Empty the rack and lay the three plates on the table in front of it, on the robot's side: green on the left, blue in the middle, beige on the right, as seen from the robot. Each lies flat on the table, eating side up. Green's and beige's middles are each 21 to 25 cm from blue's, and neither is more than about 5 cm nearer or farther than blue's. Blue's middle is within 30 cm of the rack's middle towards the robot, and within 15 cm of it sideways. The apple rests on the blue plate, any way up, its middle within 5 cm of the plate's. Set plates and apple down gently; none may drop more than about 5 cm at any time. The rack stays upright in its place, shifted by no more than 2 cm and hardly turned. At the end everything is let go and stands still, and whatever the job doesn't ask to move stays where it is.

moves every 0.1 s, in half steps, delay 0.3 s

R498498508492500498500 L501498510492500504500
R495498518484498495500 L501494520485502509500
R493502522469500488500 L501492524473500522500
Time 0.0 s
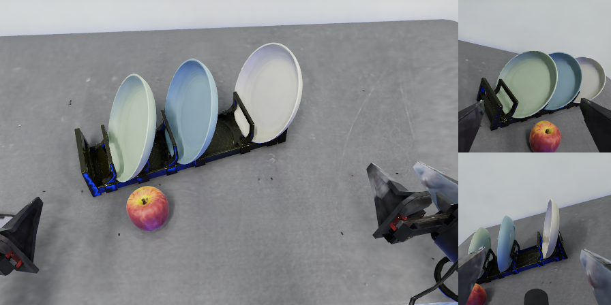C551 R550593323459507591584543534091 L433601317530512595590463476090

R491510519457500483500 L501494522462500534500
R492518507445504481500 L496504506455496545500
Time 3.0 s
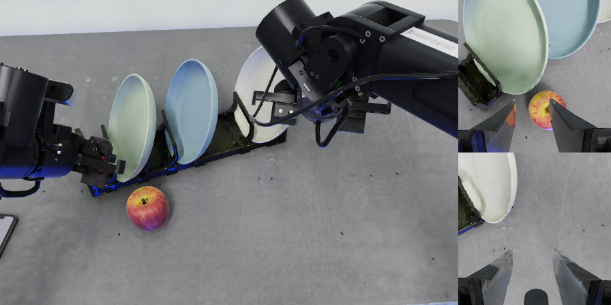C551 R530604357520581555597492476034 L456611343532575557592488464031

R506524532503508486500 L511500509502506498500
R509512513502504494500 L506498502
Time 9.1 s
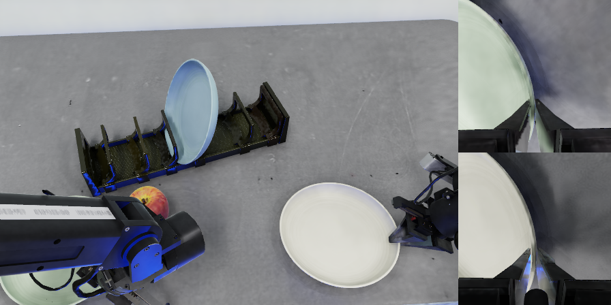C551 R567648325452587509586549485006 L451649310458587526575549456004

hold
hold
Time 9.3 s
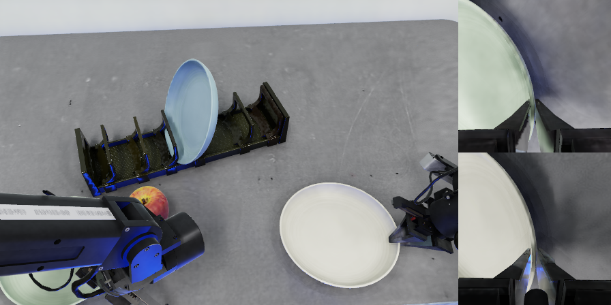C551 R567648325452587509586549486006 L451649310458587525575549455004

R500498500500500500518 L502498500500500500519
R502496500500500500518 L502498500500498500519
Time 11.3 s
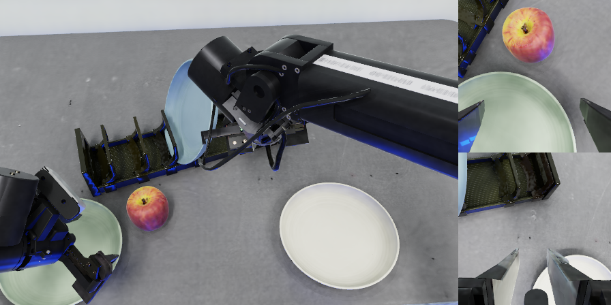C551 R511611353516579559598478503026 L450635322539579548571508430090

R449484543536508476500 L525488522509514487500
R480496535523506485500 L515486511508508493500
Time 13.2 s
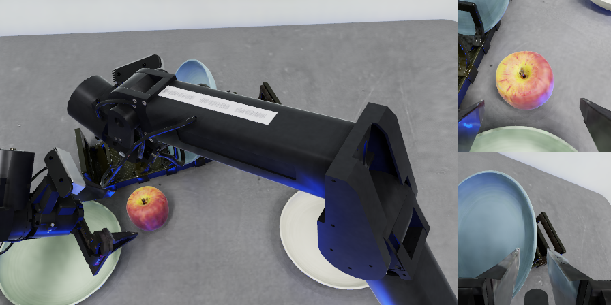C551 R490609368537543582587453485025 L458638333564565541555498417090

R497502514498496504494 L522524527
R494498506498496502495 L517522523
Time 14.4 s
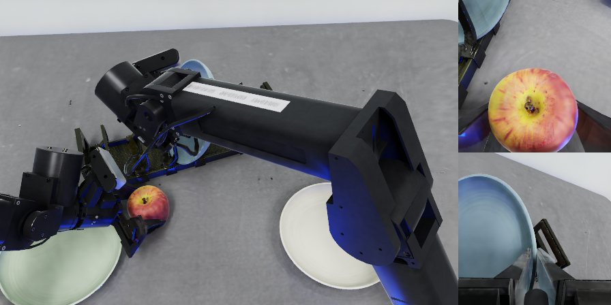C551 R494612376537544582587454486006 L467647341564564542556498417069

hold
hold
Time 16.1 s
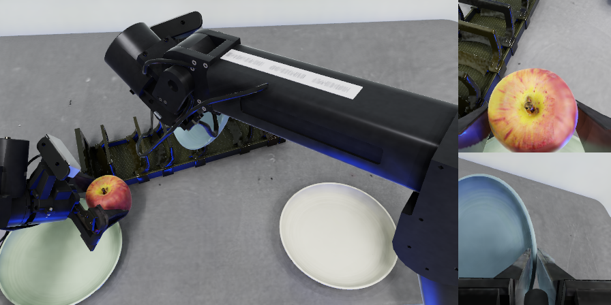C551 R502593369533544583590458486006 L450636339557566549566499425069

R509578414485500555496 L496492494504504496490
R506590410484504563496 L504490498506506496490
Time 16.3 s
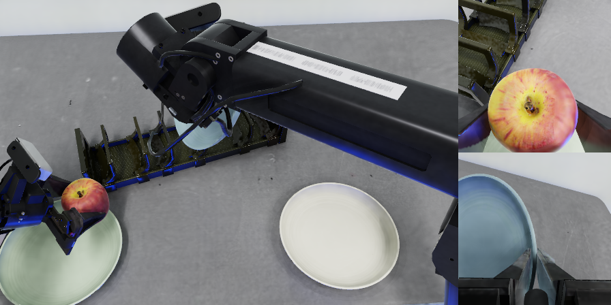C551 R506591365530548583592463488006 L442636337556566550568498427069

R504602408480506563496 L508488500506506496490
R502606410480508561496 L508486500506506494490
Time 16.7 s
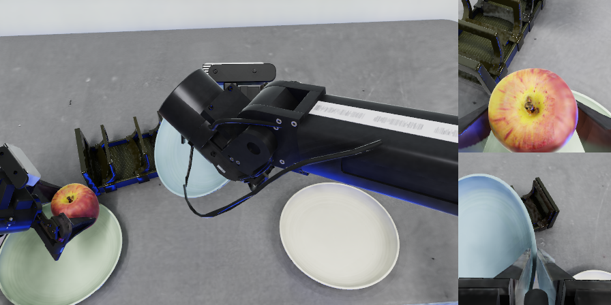C551 R508606347510564576599496491006 L440637336555567550569497427069

R501606418479508555496 L506490502504504496490
R501602420481508553496 L504492502
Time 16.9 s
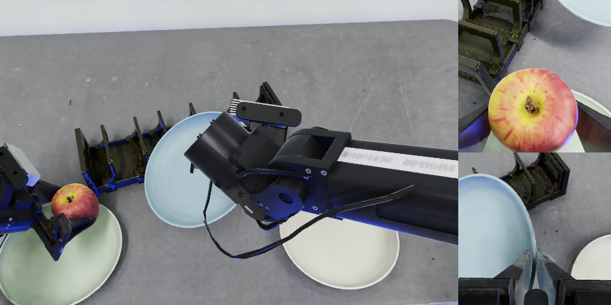C551 R509617338498570571598514488006 L440636336556566550568497427069

R499588448488506537496 L502496502
R497574476493506522496 L500496502
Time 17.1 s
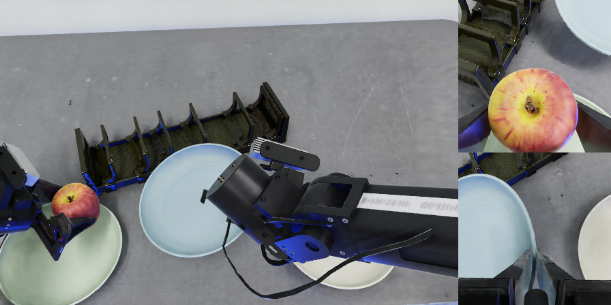C551 R509628329487575565594530484006 L441636335557565549567497426069

R498548496499504512496
R500530502
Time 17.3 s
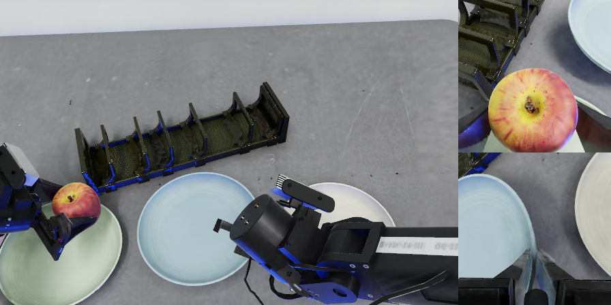C551 R510638321477576560588542480006 L441635335558565549567497426069

R502514504
R506506504
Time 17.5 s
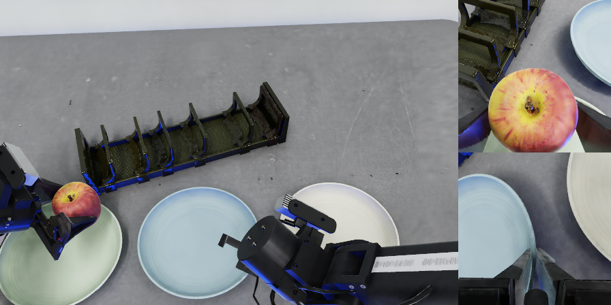C551 R510645319473576559585547478006 L441635336558564550567497426069

R510504503
R510504501
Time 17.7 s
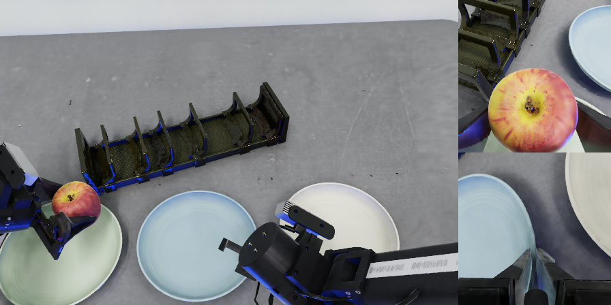C551 R509647319471576559584549478006 L441635336558564550567497426069

R510504501
R510506501
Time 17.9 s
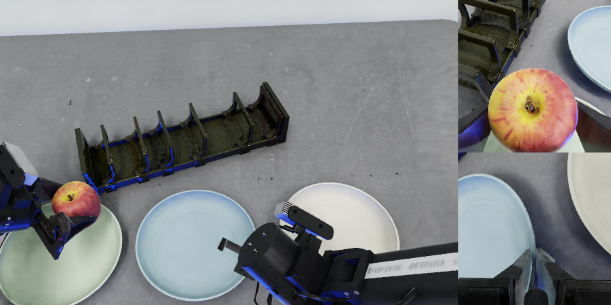C551 R508647319471575559584550478006 L441635336558564550567497426069

R510504503
R508502502
R504500502
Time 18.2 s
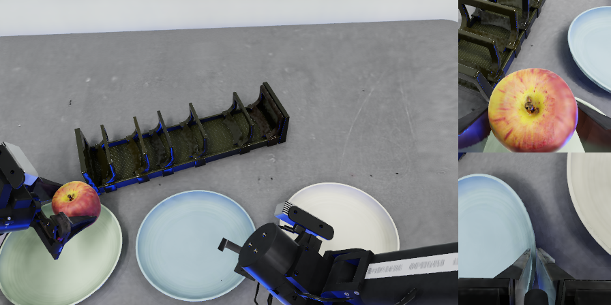C551 R509647319471575559584550478006 L441635336558564550567497426069

hold
hold
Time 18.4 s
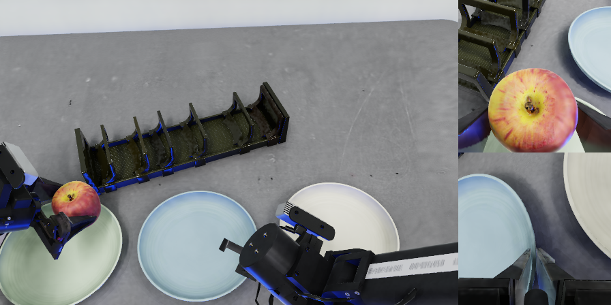C551 R509648319472576559584549477006 L441635336558564550567497426069

hold
hold
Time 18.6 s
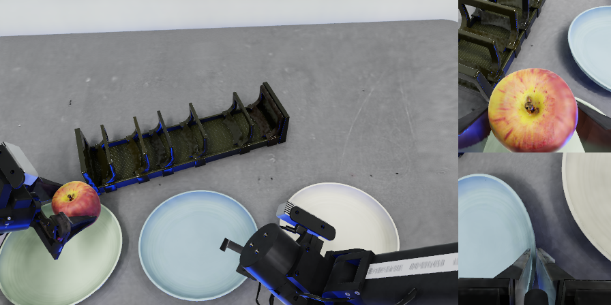C551 R510648320472575559584549477006 L441635336558564550567497426069

R500498498500500498518 L520496497500502500490
R502498498500500498518 L540492494500506500490
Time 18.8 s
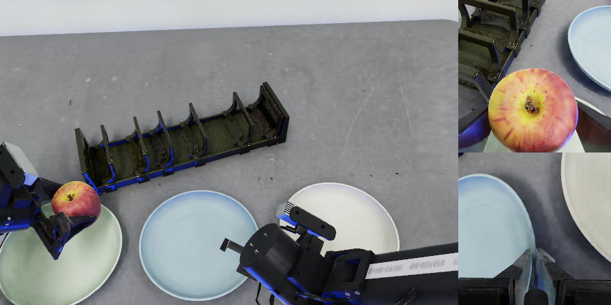C551 R510648320472576559584549477006 L441635336558564550567497426069

R509482485500500500512 L579494489500512500490
R516468471 L603498484498516502490
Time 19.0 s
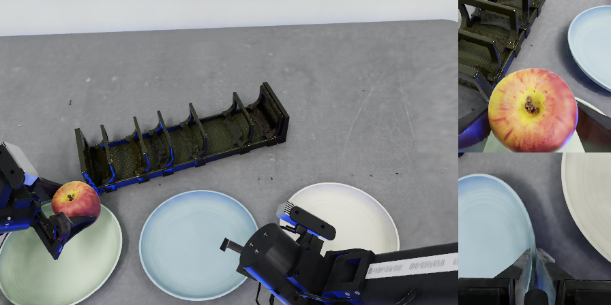C551 R510648320472575560584549477007 L441635336558564550566497425069

R527452480496500496500 L623500480498516502490
R539444492495498490500 L632500478500516502490
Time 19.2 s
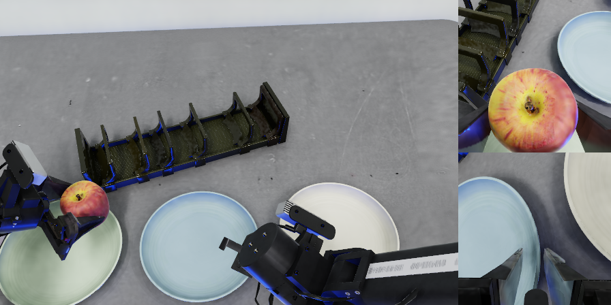C551 R509647320472575560584549477020 L445634335560564548564498423069

R528460494496498492507 L629498480502512500490
R517482487496496492507 L625496482502510500490
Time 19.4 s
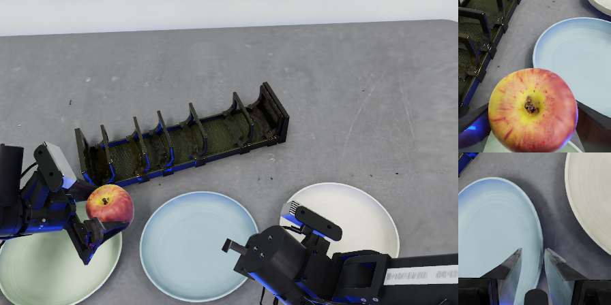C551 R511642317471574560584550478022 L459634332564564542556497417069

R499498480496498498505 L593512488502504500490
R484500475498500502500 L564526494502500500490
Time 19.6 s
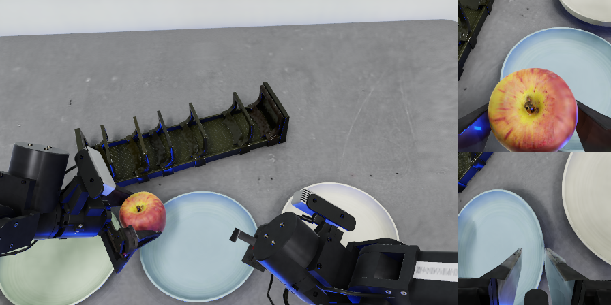C551 R513635318472574561584550478023 L472634329567565536550497413069

R489504481 L530546502
R498504492 L510558507
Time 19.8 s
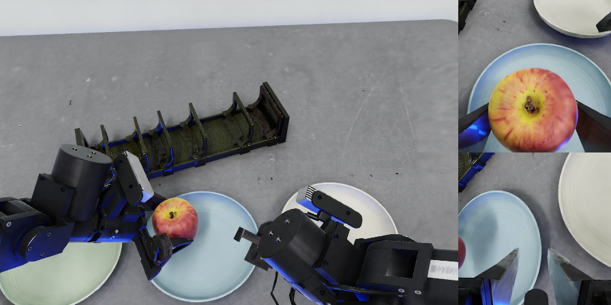C551 R514634316473575560585548479028 L484634326569565533545498411069

R504502498 L502548506
R502504498 L500528508
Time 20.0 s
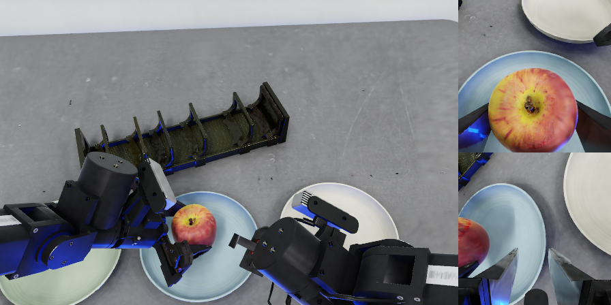C551 R512633314472575560585549479029 L489637325569565532544498410069

R502504498 L501510510
L500506506
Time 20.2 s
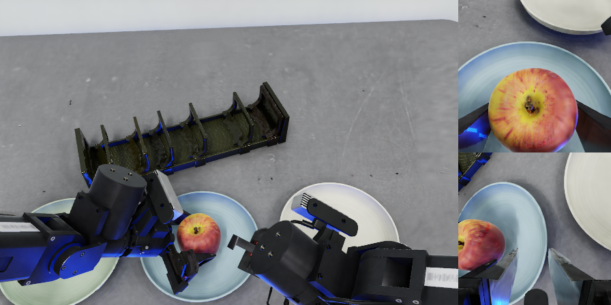C551 R512633314472575560584549478029 L490643324568566531544497410069

L498504504
L498504504
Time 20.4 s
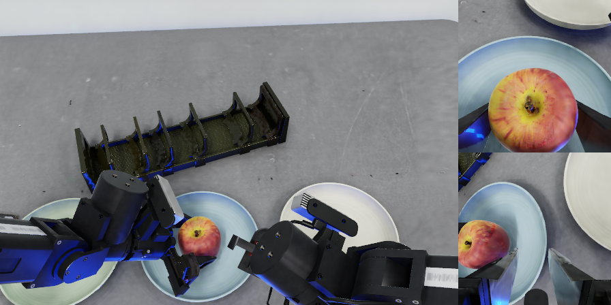C551 R512633314472575560584549478029 L490645325569565532544498410069

L498504504
L498504504
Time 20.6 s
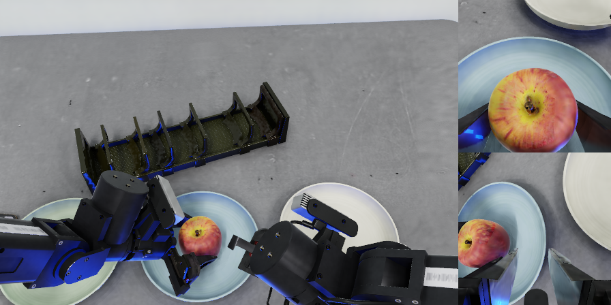C551 R512634314472575560584549478029 L490645325569565532544498410069

hold
hold
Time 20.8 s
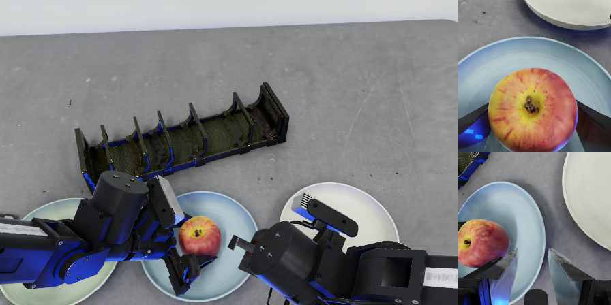C551 R513634314472575560584549478029 L490645325569565533544498410069

hold
hold
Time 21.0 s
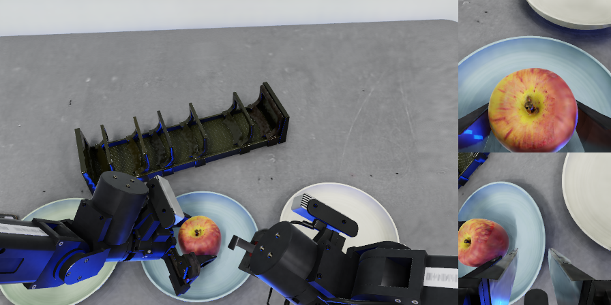C551 R513634314472575560584549478029 L490645325568565533545498411069

hold
L500498500500500500522
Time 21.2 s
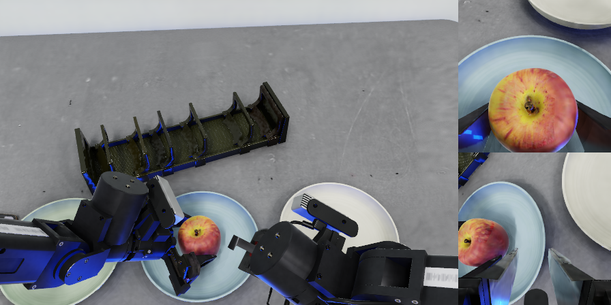C551 R513634314472575560585549478029 L490645325568565534545499411069

L500498500500502500522
L488488493500500500518
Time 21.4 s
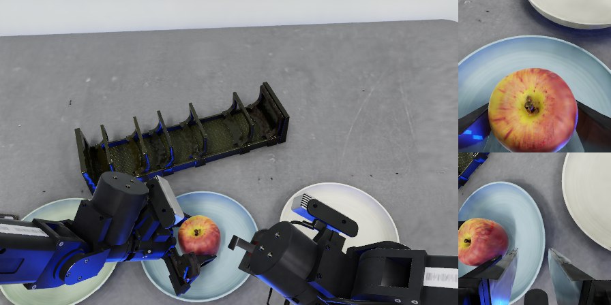C551 R513634314472575560585549478029 L490645325568565534546499411069

L479476487
L457460475
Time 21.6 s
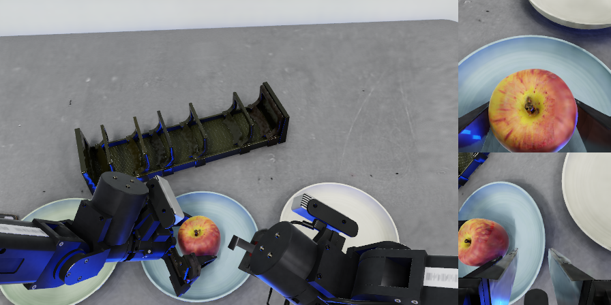C551 R513634314472575560585549478029 L490646325568565534546499411080

L440450466
L436448462
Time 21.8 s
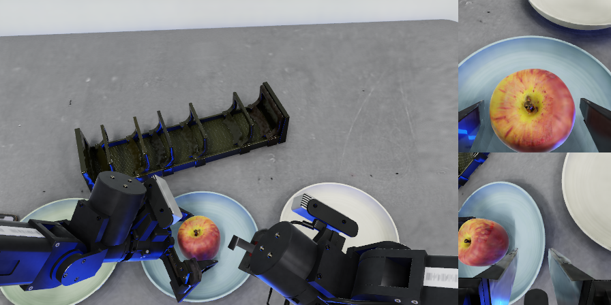C551 R513634314472575560585549478029 L489644325568565534546499411090

L438454460496504502500
L454470467496506504500
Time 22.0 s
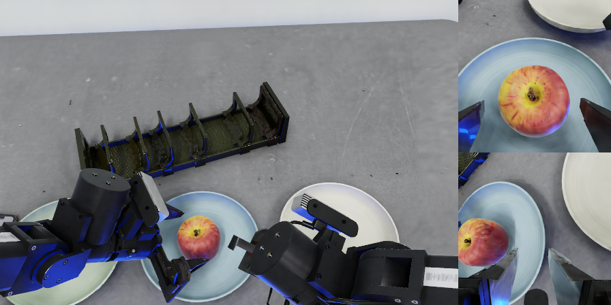C551 R513634314472575560585549478029 L484639323568564536547499412090

L472484474496504504500
L487492485
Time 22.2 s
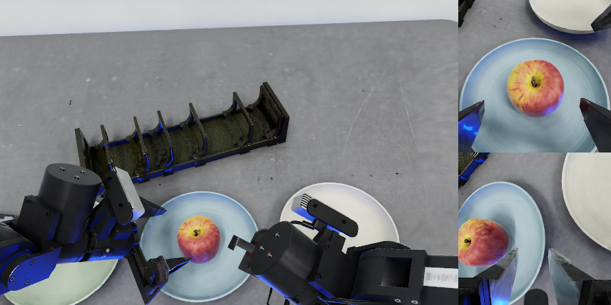C551 R513634314472575560585549478029 L478633321568563536547499412090

L496494494
L500496496
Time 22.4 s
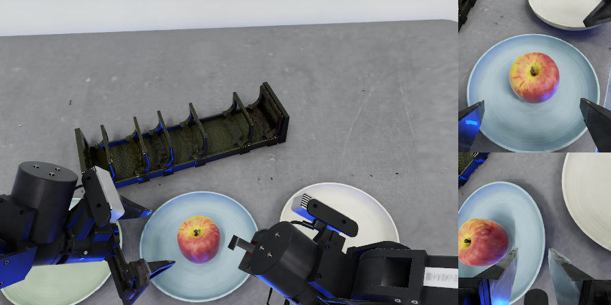C551 R513634314472575560585549478029 L474630318568564535547499412090

L500496498
L502496498
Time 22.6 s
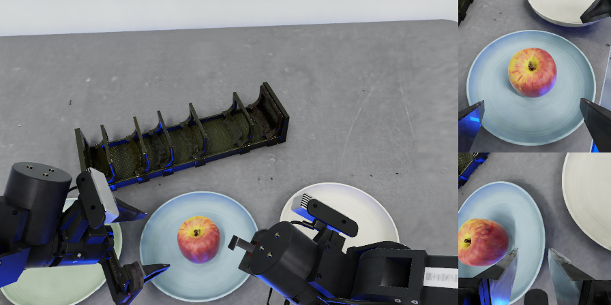C551 R513634314472575560585549478029 L473630317568565534547498412090

L502496498
L502496498
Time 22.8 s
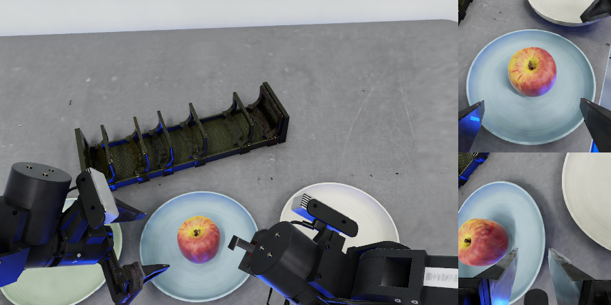C551 R513634314472575560585549478029 L473630317568565534547498412090

hold
hold
hold
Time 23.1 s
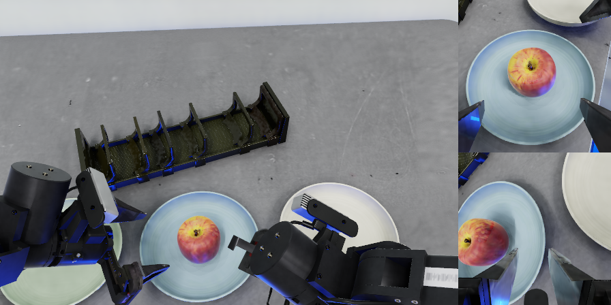C551 R513634314472575560585549478029 L473630317568565534546498411090

hold
hold
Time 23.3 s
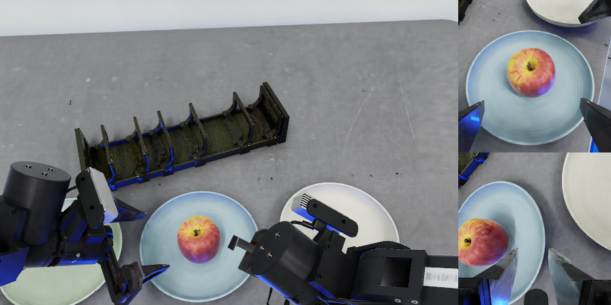C551 R513634314472575560585549478029 L473629317568565534546498411090

hold
hold
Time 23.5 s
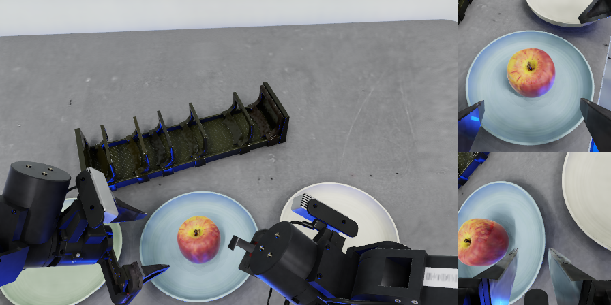C551 R513634314472575560585549478029 L473629317568565534546498411090

hold
hold
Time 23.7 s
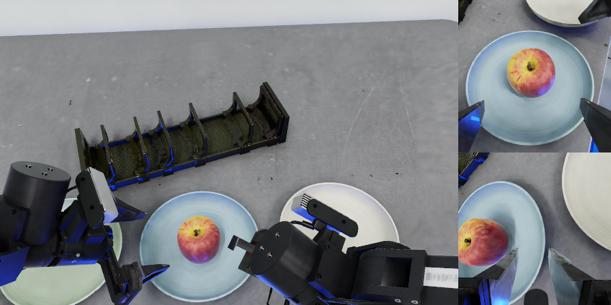C551 R513634314472575560585549478029 L473629317568565534546498411090

hold
hold
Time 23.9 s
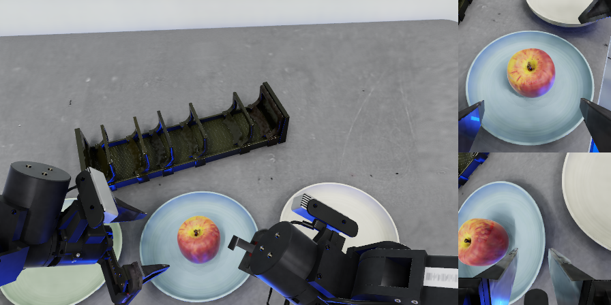C551 R513634314472575560585549478029 L473629317568565534546498411090

hold
hold
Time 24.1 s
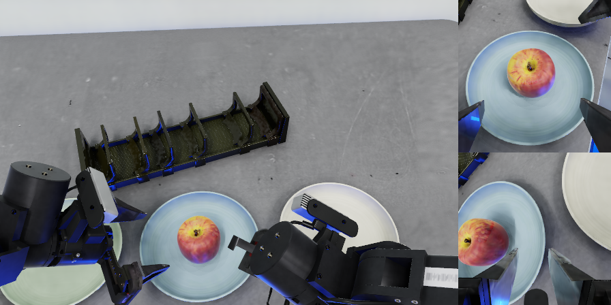C551 R513634314472575560585549478029 L473629317568565534546498411090

hold
hold
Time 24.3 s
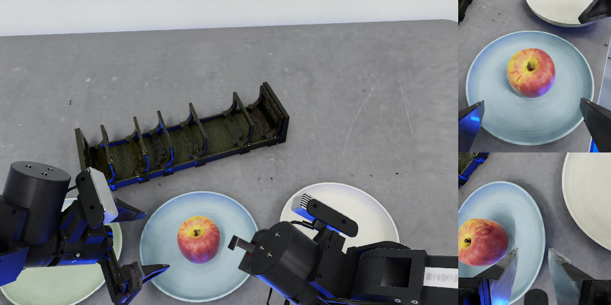C551 R513634314472575560585549478029 L473629317568565534546498411090

done
